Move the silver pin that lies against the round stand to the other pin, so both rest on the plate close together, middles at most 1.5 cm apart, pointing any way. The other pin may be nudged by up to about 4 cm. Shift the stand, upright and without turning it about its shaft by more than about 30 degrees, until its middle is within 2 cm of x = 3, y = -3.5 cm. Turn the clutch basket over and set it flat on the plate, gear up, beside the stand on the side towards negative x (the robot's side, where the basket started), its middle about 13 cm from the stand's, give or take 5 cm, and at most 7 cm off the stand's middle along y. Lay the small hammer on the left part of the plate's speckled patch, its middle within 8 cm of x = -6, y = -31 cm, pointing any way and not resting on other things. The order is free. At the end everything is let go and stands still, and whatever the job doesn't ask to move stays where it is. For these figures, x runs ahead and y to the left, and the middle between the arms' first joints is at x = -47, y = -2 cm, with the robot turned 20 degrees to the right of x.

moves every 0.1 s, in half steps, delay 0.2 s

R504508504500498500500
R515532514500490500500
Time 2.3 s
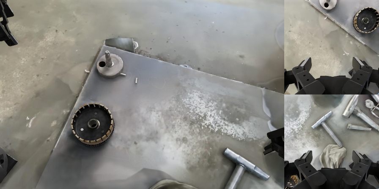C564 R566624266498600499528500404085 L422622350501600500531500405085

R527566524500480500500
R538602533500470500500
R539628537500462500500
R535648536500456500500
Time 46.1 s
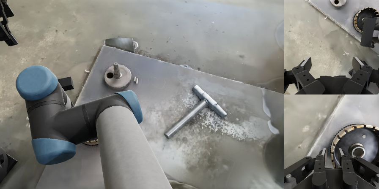C564 R448686310500600500597500525023 L422622350501600500531500405085

R500496500500500500481
R499494501500500500494
R499492501500500500495
R499492501500500500495
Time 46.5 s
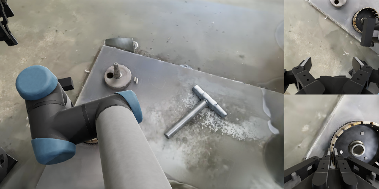C564 R448686310500600500597500525005 L422622350501600500531500405085

R499488501
R500482503
R498478504
R498476504
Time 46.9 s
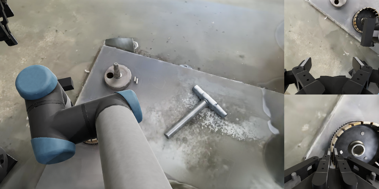C564 R448685309501600499597500525005 L422622350501600500531500405085

R497480505
R497484505
R497488505
R497490505
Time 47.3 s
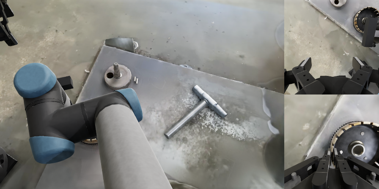C564 R448683309501600499597500525005 L422622350501600500531500405085

R497490505
R498492504
R500494503
hold
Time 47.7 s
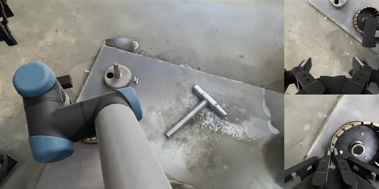C564 R448683310500600500597500525005 L422622350501600500531500405085

hold
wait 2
R501492501498500510495
R503482503495500518495
R505472506494500527495
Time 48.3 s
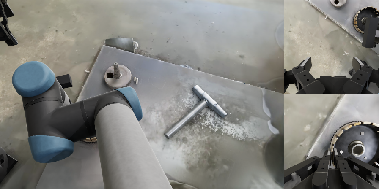C564 R448682310499600500597501525005 L422622350501600500531500405085

R507470505493500528495
R507474505494500527495
R508476503491500529495
R508474503491500529495
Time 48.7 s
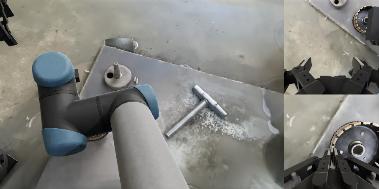C564 R449676311482598496595518524005 L422622350501600500531500405085

R508476503492500526495
R507476502493500528495
R508476503491500532495
R507480502493500528495
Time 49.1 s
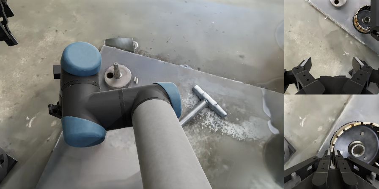C564 R450672312466594491591535523005 L422622350501600500531500405085

R507480505491500529495
R507478505491500535495
R510472508488500543496
R510474508489500542496
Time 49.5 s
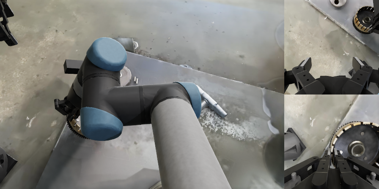C564 R451667313449585487582553521004 L422622350501600500531500405085

R510480508489500542496
R510484508489500542496
R508488509488500543496
R509488510488500543496
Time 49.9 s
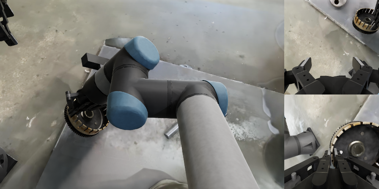C564 R453663314429568482565574517004 L422622350501600500531500405085

R511492512488500543496
R512494511489502542496
R512500511489502542496
R511504509489502545496
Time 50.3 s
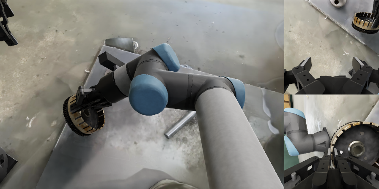C564 R454661316415548478547588512004 L422622350501600500531500405085

R511510512489500545496
R511512512488500543496
R511516512489502539496
R511520509490502536496
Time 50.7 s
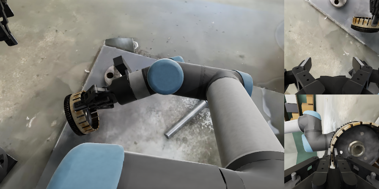C564 R457661317405519475519598505004 L422622350501600500531500405085

R508522506493502525496
R505522503493500517496
R501518501495502507496
R500516500
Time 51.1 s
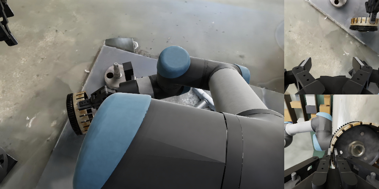C564 R458663319403503475502600501004 L422622350501600500531500405085

R500510500
R501508499
R501506499
R500504497
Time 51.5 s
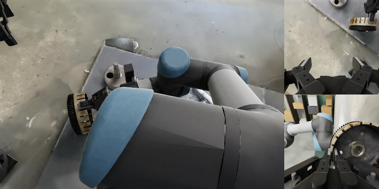C564 R458665319403500475500600501004 L422622350501600500531500405085

R500504497499500501530
R500504497499500501530
R501502499500500500529
R500502500500500500517
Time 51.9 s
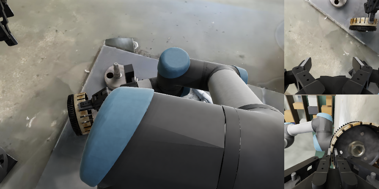C564 R458665319403500475500600500016 L422622350501600500531500405085

R500502500500500500506
hold
hold
hold
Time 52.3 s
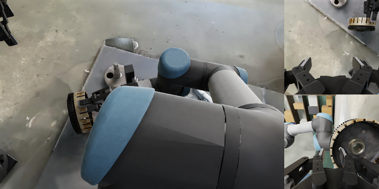C564 R458666319403500475500600500034 L422622350501600500531500405085

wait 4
R500500500502500490524
R500502500505500482524
R497502500507500469540
R497502500509500462535
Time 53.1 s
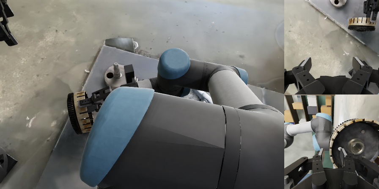C564 R458666319403505476505600501047 L422622350501600500531500405085

R494500500509500457527
R497500500511500455515
R494500500512500457500
R496498498512500457500
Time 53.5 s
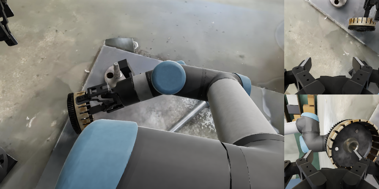C564 R458667319408530477529595507085 L422622350501600500531500405085

R494498500512498457500
R496498498511500455500
R494500500511500455500
R494498500511500455500
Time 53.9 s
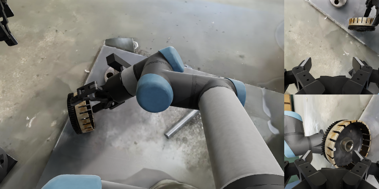C564 R457667319419556479554583514085 L422622350501600500531500405085

R494498500511500458500
R494498500512500457500
R494498500512500457500
R494496500512500457500
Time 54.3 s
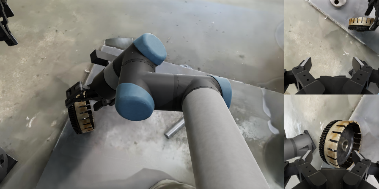C564 R456668319437576484574565518085 L422622350501600500531500405085

R496496501507500472500
R496494501507500475500
R496496504507500478500
R494494503509500471500
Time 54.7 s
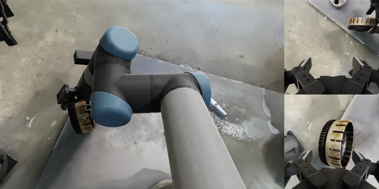C564 R456668319455588488586547521085 L422622350501600500531500405085

R496496504508500474500
R496494501508498474500
R497494503507500475500
R497492503507500481500
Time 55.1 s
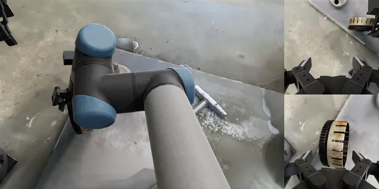C564 R455668319471595492592530523085 L422622350501600500531500405085

R496492504507500481500
R496496501507500481500
R494496503507500475500
R497496503505500479500
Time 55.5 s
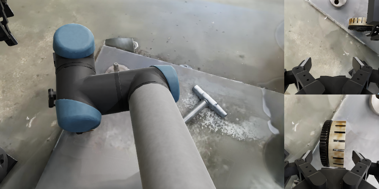C564 R454667319484599495596517524085 L422622350501600500531500405085

R496496504505498479500
R496498501507500481500
R496498501505500485500
R499498501502500493500
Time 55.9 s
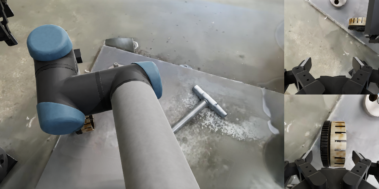C564 R454667319497600499597503525085 L422622350501600500531500405085

hold
hold
hold
hold
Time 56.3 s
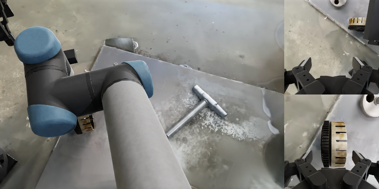C564 R454667319500600500597500525085 L422622350501600500531500405085

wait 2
R500500503500500500494
R501500504500502500494
R501502504500502500488
R503502506500502500493
R501502504500500500494
hold
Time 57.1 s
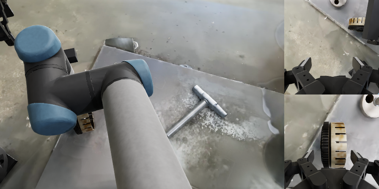C564 R454667319500600500597500524075 L422622350501600500531500405085

R500498500500500500493
R500496500500500500493
R500494500500500500460
R500494500500500500460
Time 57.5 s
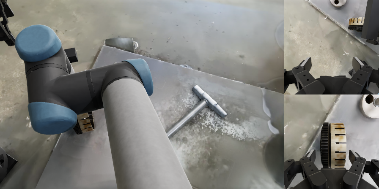C564 R454667320500600499597500524065 L422622350501600500531500405085

R500494500500500500460
R500494500501500501460
R501492501501500501460
R500490503503500500460
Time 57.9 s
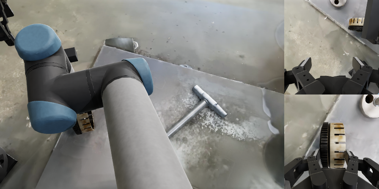C564 R454667320500600499597500524051 L422622350501600500531500405085

R500486503
R499484501
R499482501
R498480504
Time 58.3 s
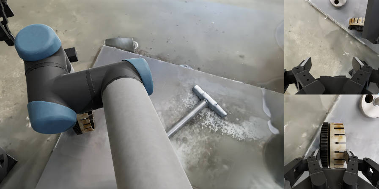C564 R454666320501600499597500524051 L422622350501600500531500405085

R498482504
R498486504
R497488503
R498490504
